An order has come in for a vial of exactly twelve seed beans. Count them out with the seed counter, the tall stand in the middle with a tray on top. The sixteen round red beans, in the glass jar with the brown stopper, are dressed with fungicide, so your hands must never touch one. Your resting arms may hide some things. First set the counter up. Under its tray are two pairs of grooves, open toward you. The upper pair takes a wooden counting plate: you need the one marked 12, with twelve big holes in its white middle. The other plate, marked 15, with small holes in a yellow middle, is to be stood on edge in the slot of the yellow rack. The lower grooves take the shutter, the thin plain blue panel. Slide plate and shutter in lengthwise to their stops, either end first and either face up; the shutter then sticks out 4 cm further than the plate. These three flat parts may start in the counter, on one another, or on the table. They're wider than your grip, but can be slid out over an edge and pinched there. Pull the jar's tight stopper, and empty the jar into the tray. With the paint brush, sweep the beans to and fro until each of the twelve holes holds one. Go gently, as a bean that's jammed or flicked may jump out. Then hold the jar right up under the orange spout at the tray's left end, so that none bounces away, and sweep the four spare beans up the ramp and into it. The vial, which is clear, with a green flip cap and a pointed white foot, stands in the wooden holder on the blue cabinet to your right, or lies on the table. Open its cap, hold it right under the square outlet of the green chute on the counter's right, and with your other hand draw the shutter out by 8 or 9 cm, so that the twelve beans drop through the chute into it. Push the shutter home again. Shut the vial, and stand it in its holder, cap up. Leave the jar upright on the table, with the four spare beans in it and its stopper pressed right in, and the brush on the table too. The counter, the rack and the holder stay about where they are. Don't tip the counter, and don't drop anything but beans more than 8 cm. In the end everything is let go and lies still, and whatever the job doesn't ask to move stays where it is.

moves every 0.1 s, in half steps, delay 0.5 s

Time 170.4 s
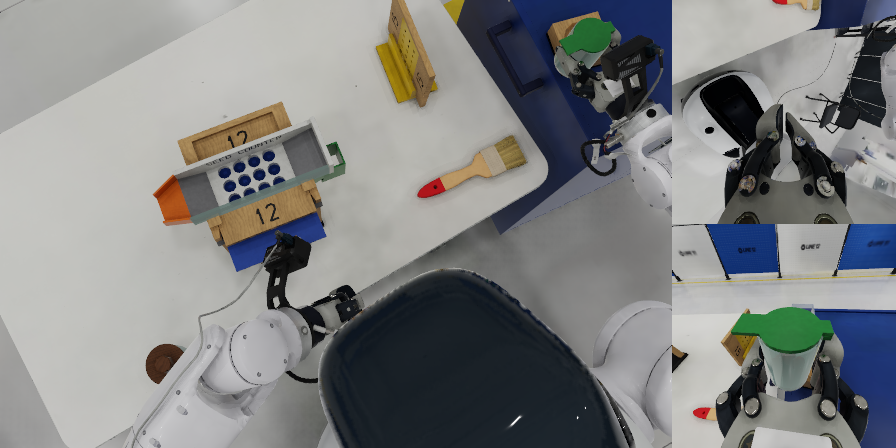C578 R598758385452509587587497549063e658723261 L515764281564570531566429524000e430730192

R510510518
R501522506
R499528502
R497524501
R499516502
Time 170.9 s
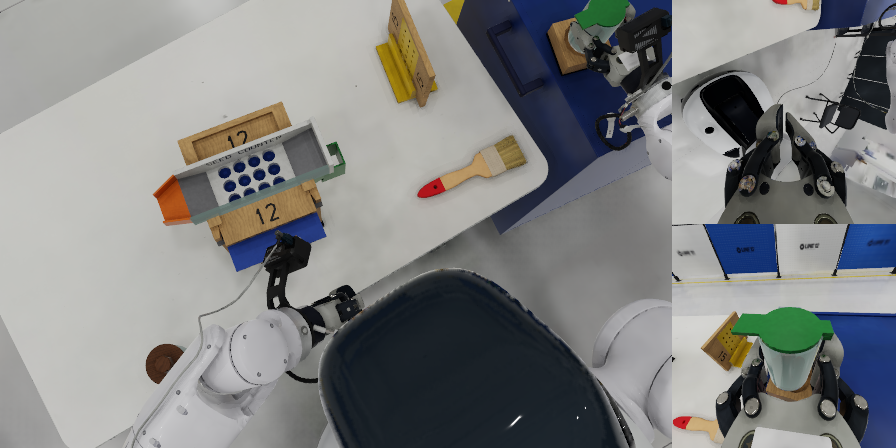C578 R605759396452509587588497548063e657724268 L515764281564570531566429524000e430730192

R499512502
R497512501e494514499
R497512501e494514499
R500514500
R500514500
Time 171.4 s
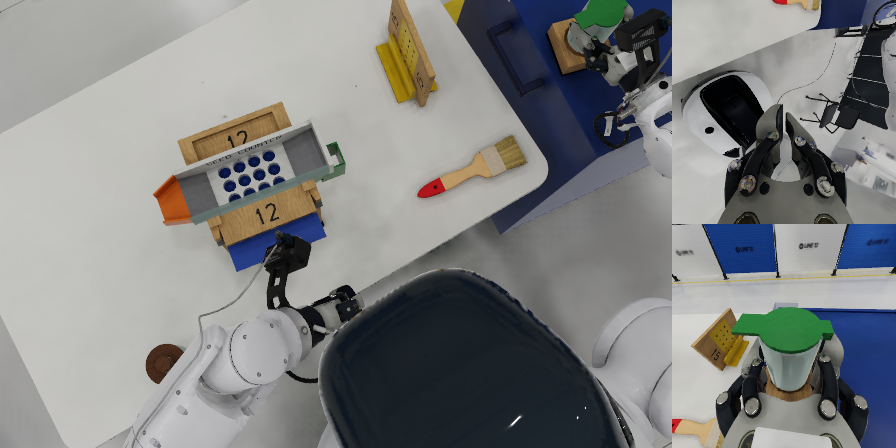C578 R605765396452509587588497548063e655725271 L515764281564570531566429524000e430730192

R498514499
R498508499
hold
hold
hold
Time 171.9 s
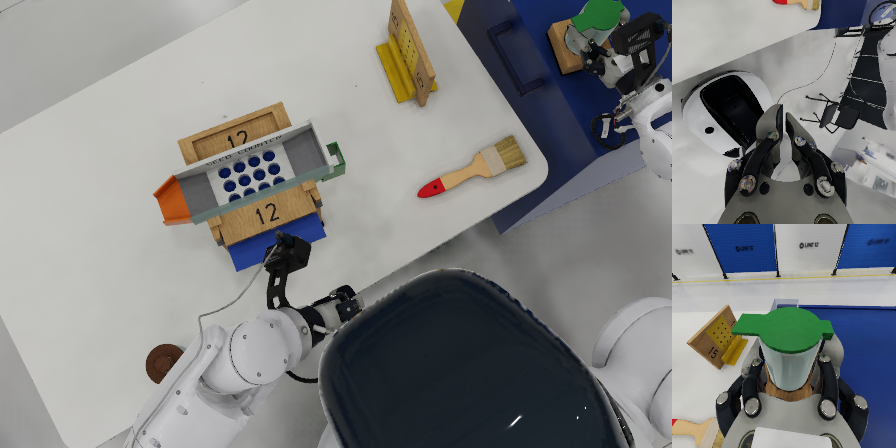C578 R605768397452509587587497548063e654727271 L515764281564570531566429524000e430730192

R500500500500500500538
R500500500500500500538
R500500500500500500533
R500502500498500499513
hold
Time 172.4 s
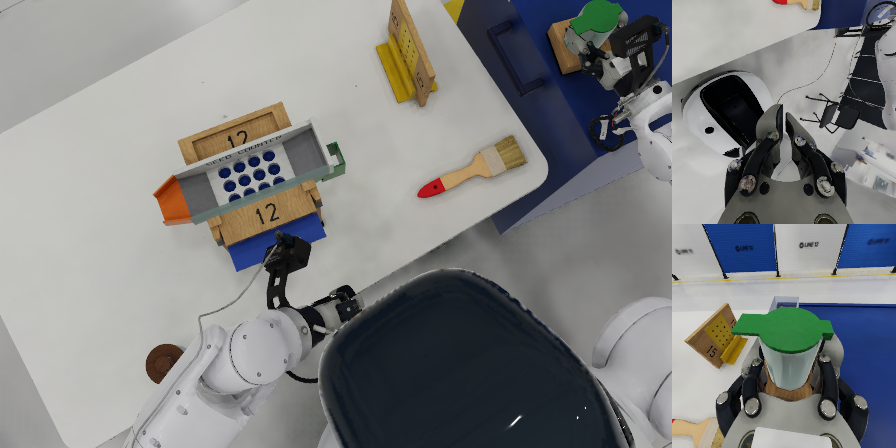C578 R605769397452509587588497548063e654728271 L515764281564570531566429524000e430730192

hold
hold
hold
R514494473
R530490448
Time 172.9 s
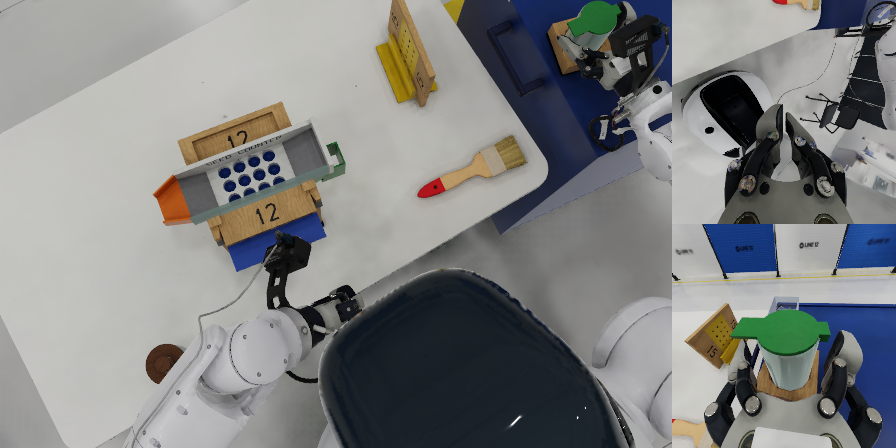C578 R605769397452509587587497548099e655727270 L515764281564570531566429524000e430730192

R539490437
R535486440
R531480446
R529476450
R524478461
R520482468
R513490480
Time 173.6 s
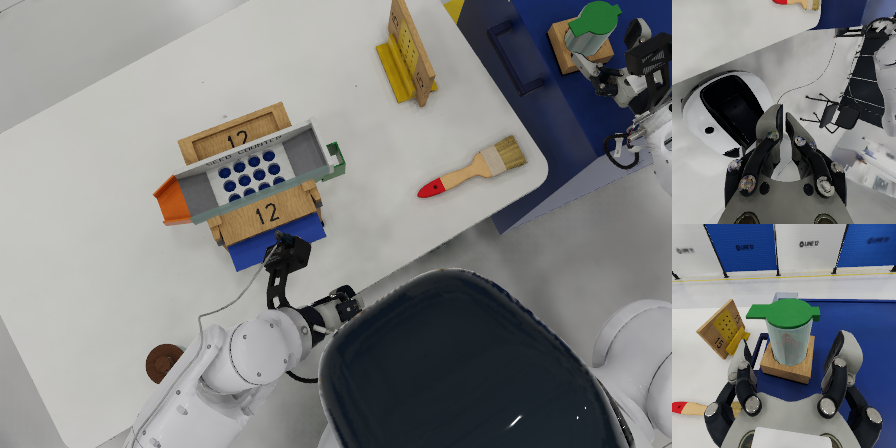C578 R611766386452510587587497548099e658724261 L515764281564570531566429524000e430730192

R508494486
R504498493
R502500497
hold
hold
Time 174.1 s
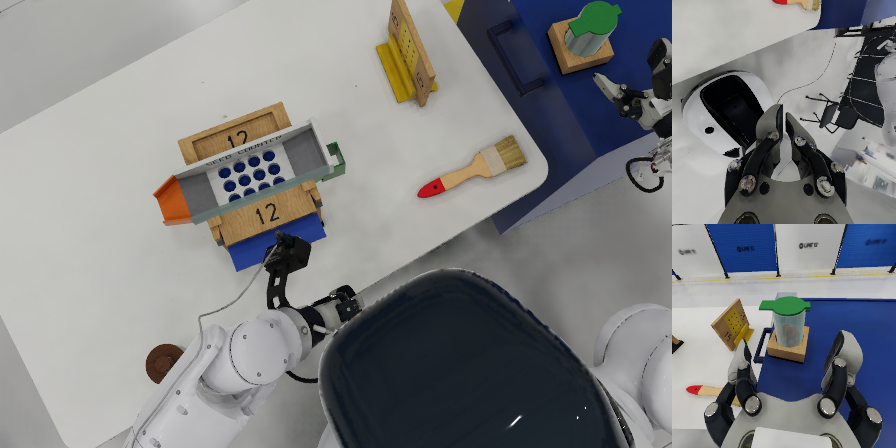C578 R616761377452510587588497548099e660719251 L515764281564570531566429524000e430730192

L500500500500498500540
L500500500500498500540
L502500501500498500540
L502498501500500500540
L503498499500500500540
L502498501500500500540
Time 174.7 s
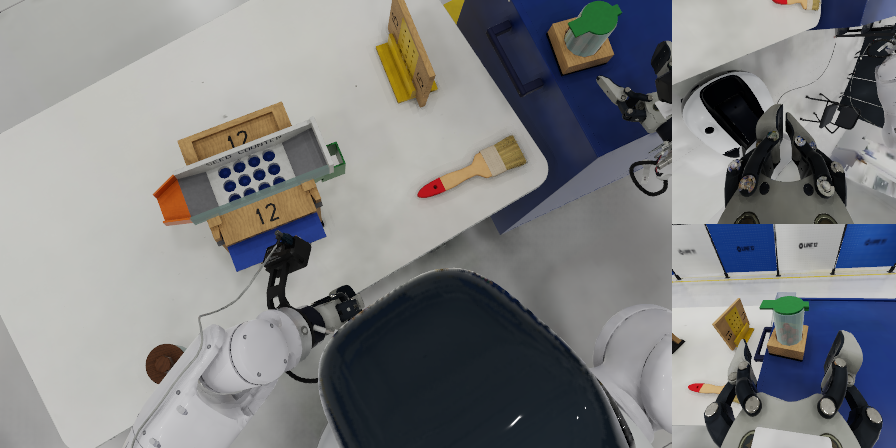C578 R617761376452510587588497548099e660719250 L515764281564570531566429524008e430730192

L500500500500500500529
L500500500500500500515
L500500500500500500505
hold
hold
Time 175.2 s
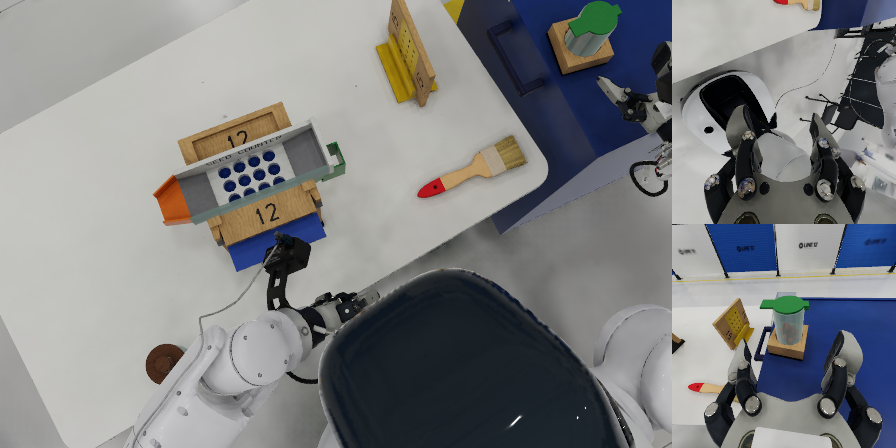C578 R617761376452510587588497548099e660719250 L515764281564570531566429525084e430730192

hold
hold
hold
hold
hold
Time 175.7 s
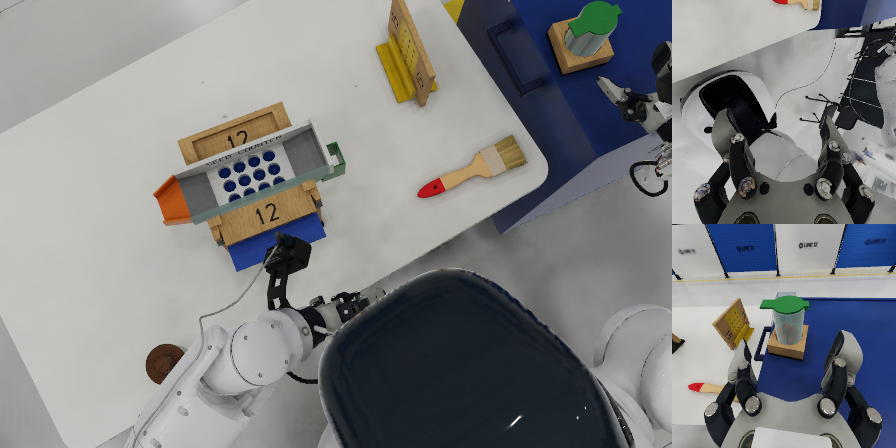C578 R617761376452510587588497548099e660719250 L515764281564570531566429525099e431730192

hold
hold
hold
hold
hold
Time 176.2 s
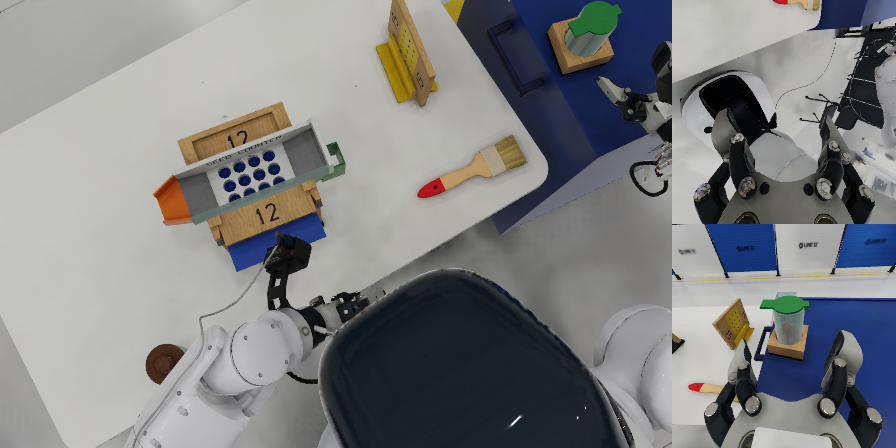C578 R617761376452510587588497548099e660719250 L515764281564570531566429525099e431730192

hold
hold
hold
hold
hold
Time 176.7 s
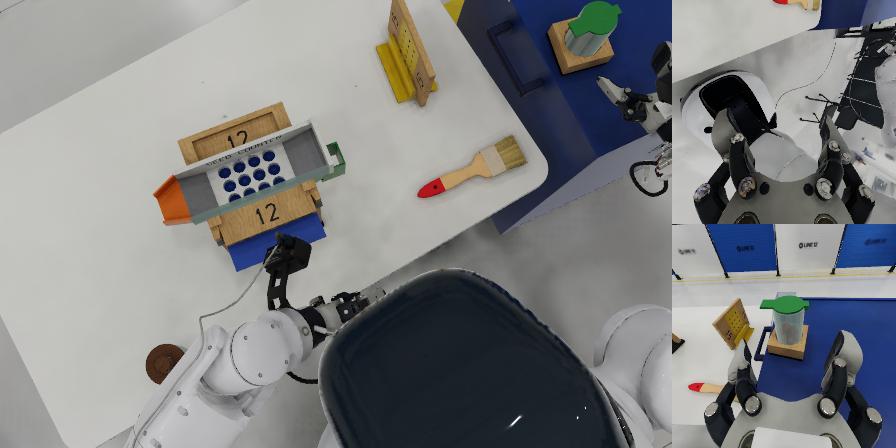C578 R617761376452510587588497548099e660719250 L515764281564570531566429525099e431730192

done
